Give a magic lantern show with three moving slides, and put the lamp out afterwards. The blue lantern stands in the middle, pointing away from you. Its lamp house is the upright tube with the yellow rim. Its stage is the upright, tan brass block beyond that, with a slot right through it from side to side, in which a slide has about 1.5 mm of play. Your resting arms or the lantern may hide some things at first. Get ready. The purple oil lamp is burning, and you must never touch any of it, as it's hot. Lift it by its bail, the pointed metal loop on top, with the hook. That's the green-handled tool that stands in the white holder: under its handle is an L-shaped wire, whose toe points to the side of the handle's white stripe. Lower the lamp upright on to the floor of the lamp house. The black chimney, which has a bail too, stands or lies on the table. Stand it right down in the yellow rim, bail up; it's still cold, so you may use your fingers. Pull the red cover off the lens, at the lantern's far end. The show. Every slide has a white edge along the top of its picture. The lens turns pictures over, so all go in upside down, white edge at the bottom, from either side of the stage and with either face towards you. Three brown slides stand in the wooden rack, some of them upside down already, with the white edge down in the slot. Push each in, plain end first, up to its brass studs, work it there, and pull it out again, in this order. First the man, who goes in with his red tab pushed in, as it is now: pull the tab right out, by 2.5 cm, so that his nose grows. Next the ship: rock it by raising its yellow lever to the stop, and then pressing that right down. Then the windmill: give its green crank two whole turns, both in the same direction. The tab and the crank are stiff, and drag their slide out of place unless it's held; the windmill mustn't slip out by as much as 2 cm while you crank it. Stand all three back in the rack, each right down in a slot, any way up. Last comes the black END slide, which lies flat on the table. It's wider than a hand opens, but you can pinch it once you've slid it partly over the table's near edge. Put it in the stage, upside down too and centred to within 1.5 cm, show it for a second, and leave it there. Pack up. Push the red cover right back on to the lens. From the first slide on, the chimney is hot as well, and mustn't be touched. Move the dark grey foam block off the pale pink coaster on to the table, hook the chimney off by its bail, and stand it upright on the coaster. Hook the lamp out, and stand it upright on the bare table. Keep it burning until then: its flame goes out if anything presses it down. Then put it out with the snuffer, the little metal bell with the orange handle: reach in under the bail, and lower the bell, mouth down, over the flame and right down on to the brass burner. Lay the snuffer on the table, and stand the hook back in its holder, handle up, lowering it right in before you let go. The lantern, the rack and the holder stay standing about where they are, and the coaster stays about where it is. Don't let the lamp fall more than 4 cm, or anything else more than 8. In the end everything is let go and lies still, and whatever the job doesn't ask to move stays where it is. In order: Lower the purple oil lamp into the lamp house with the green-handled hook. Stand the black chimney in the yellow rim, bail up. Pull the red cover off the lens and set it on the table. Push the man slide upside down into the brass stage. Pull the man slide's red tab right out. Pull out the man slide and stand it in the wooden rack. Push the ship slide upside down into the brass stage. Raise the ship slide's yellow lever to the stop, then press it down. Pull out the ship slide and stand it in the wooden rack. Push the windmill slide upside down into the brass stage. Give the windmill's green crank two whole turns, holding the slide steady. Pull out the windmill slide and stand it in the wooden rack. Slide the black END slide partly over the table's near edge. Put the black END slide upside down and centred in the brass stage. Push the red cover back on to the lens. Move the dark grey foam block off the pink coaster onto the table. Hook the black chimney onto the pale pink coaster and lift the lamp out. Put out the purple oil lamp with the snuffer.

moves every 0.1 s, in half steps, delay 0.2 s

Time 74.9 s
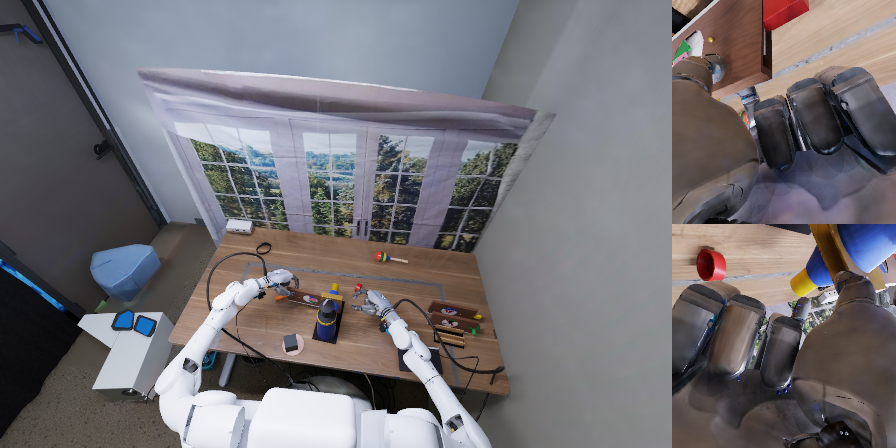C545 R533780408425564517479500402031e602743280 L468783423536593495521497598010e393737316

L514502497
L518502494
L518502494502498500493
L516502495
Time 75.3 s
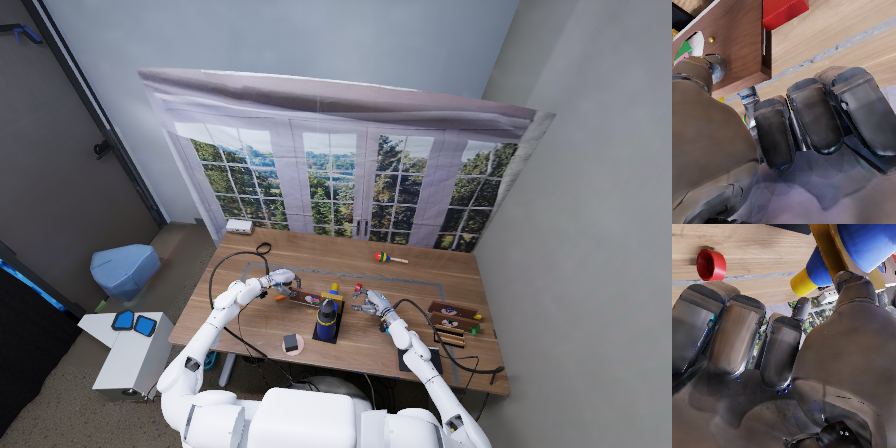C545 R533780408425564517479500402031e602743280 L470783422536593493522499598010e394738317

L516502495500502498493
L512500497498504498493
L514500497
L518500494
